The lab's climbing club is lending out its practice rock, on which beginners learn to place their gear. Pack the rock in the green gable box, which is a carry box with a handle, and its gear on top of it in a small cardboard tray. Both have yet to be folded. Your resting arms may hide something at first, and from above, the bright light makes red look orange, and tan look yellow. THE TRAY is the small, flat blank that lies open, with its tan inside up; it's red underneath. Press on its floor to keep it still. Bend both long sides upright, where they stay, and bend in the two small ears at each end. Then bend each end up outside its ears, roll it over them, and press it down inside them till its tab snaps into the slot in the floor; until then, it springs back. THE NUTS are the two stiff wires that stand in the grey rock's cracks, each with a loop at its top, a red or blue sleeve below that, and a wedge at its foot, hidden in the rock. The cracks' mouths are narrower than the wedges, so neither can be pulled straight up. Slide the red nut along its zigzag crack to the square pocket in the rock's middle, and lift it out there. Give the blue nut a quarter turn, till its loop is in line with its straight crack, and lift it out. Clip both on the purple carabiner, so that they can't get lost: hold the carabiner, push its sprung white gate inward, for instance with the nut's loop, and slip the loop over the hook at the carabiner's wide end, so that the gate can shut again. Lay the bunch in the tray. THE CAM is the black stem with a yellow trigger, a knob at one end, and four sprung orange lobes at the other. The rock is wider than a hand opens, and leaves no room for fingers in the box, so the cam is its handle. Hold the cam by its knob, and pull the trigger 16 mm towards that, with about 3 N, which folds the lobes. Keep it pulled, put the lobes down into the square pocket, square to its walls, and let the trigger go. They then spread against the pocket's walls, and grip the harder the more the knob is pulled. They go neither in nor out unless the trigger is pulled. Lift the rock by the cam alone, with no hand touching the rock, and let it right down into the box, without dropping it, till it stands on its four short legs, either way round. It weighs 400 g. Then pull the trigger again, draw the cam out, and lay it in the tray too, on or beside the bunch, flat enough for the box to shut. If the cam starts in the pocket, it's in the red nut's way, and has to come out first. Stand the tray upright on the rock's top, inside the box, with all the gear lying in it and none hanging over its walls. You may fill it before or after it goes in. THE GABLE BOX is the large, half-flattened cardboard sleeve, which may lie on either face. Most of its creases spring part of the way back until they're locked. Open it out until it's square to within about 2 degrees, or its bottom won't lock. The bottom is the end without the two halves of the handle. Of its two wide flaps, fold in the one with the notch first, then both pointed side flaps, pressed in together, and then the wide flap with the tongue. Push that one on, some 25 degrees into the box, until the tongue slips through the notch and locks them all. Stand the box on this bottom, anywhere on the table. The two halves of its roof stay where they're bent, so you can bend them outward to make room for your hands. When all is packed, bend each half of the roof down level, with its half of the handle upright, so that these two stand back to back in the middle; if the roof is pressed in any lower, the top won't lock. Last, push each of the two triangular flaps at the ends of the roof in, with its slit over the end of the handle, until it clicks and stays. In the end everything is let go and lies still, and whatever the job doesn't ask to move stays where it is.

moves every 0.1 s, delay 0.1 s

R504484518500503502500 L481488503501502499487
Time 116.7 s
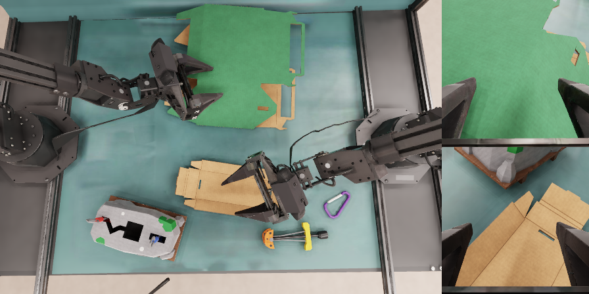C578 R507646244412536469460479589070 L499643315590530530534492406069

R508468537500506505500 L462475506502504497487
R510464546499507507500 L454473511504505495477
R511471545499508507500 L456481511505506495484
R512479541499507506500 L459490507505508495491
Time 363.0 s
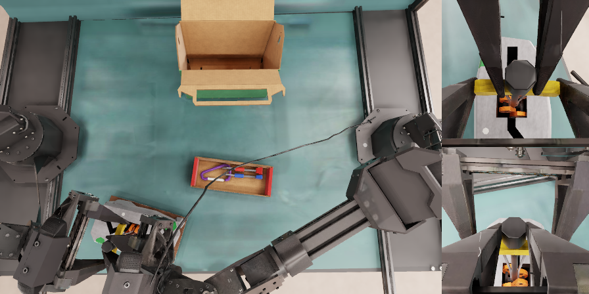C578 R451617225414545525526496596018 L454626225571567479473500404067

R499488500 L499504500
R499487500 L499504500
R499488500 L498504499
R500488499 L490491501
R500488499 L482479501499501500500
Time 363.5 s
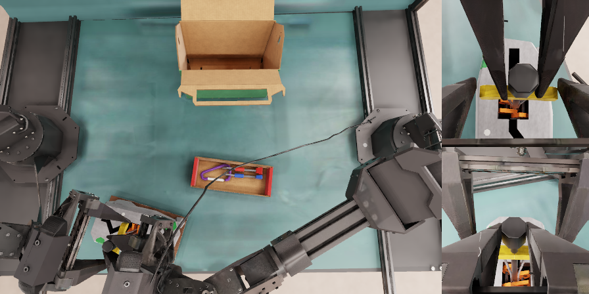C578 R451618225414545525527497596018 L454626226571567480474500404068

R499487499 L480474500
R499487500 L477471499498502499500
R499488500 L475473500
R499487499 L478478500
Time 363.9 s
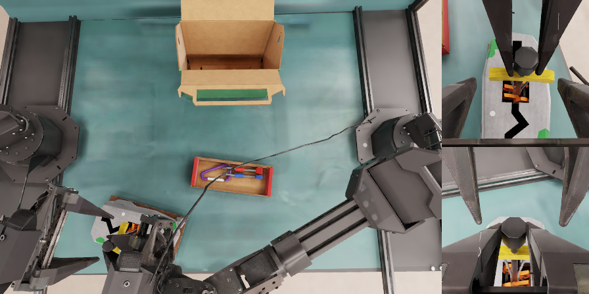C578 R451618225414545525527497596018 L448618228572567481474499403069

R499488499 L481482499
R499488499 L484484499
R500487499 L486485498
R499488499 L488488497
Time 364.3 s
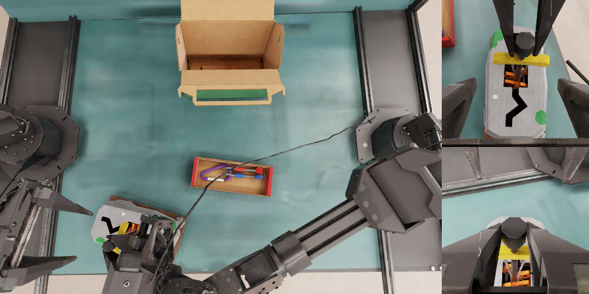C578 R451618225414545525527497596018 L442612230572567480475499403069

R499487499 L490489497
R499488499 L491491497
R500488499 L493493496
R500491499501499501490 L496497496
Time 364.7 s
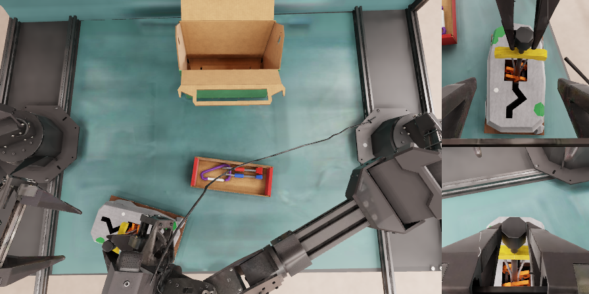C578 R451618225414545525527497596018 L439609231572567480475499403069

R500494500 L497500496501502500500
R501496500 L498502496
R501497500 L498502496
R501496500 L498502496
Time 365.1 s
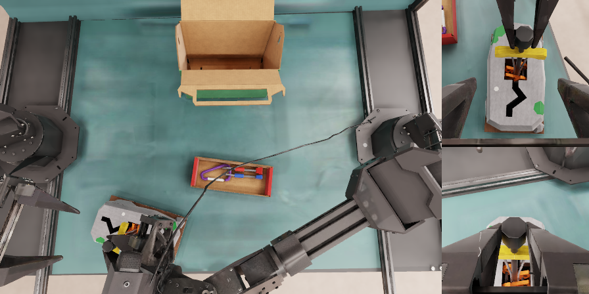C578 R451618225414545525526496596018 L439609231572567480475499403069

R501494501 L498502496
R500494501 L498502496
R501494501 L498502496
R501494500 L499502496
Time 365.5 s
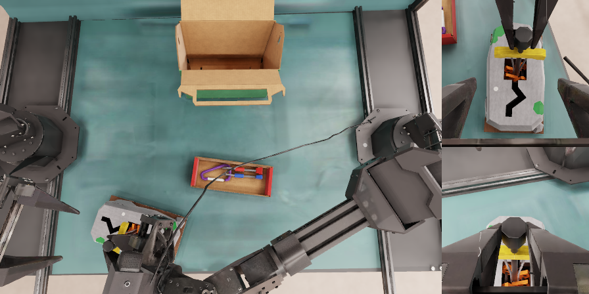C578 R451618225414545525526496596018 L439609231572567480474499403069

R501494501 L499502497
R500494501 L500502498
R501494500
R501494499
R501494500
R501494500
R501494499
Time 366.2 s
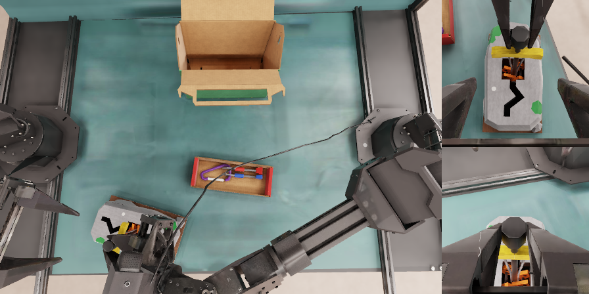C578 R451618225414545525526496596018 L438609230571567480473499404069

R501494501
R501494501
R501494501
R501494500
R501494501
R501494501
R500493501
R501493500
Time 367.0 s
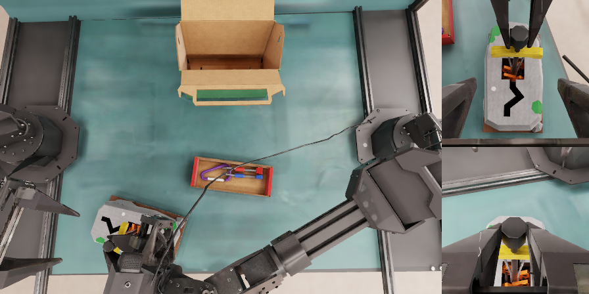C578 R451618225414544525526496596018 L438609230571567480473500404069

R501494500
R501493500
R501494500
R501493500
R501479502
R501466501498501502490
R501464500497501503490
R499465500498500504490
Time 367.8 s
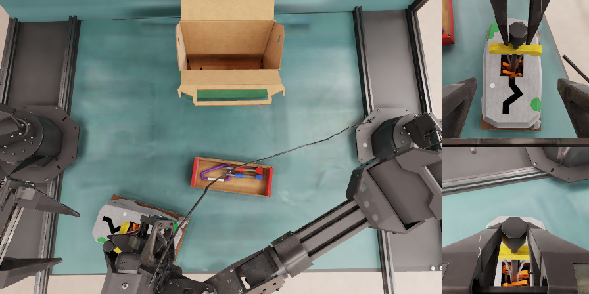C578 R452616225415546526527496596018 L438610230571567480473500404069

R504464496499499504490
R509457493499498504490
R512452493499498504490
R513446491498498505490
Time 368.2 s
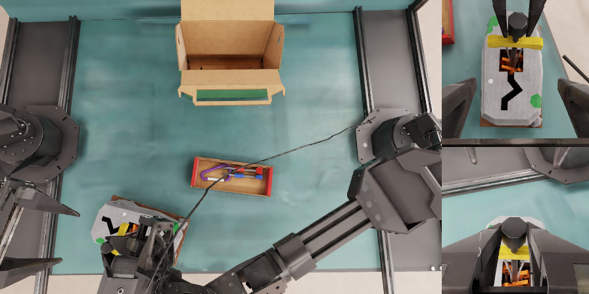C578 R453613225416547526527495596018 L438610230571567480473500404069

R509453495498499506490
R504465499498499505490
R500475502499500504490
R499478504500500504490
